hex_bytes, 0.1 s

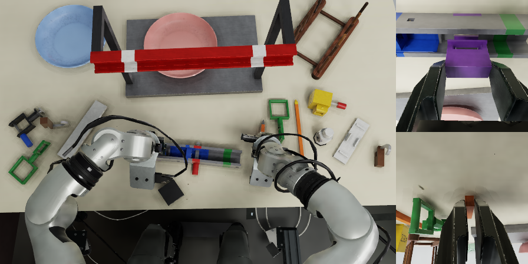R 158 816 224, 7 87 49, -99 0 13, 8. L -103 762 192, 4 97 25, -99 1 11, 38. Camera 830, 0 96 28, 100 0 0

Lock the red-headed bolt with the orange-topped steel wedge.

800800800800800800FFF8137F581A80880B800FFF
